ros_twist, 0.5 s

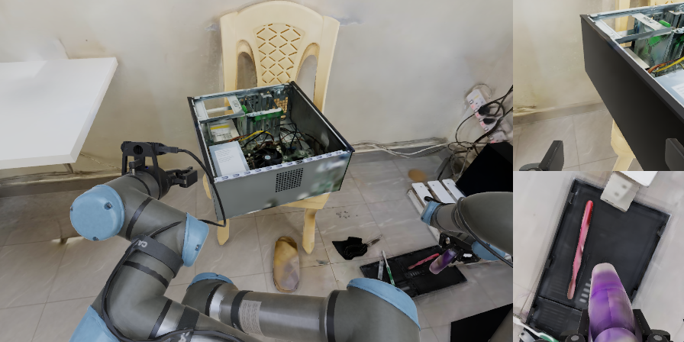R 449 -657 182, 0 -1 -100, -76 -65 0, 38. L 377 293 669, 84 -2 -54, -1 -100 2, 88. Camera -91 49 1167, 69 5 -72, 7 -100 0

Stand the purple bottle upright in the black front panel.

right_twist: {linear: {x: -0.006, y: -0.007, z: -0.036}, angular: {x: 0.00, y: 0.00, z: 0.00}}
right_gripper: {position: 0.000}
left_twist: {linear: {x: 0.000, y: 0.000, z: 0.000}, angular: {x: 0.00, y: 0.00, z: 0.00}}
left_gripper: {position: 0.088}
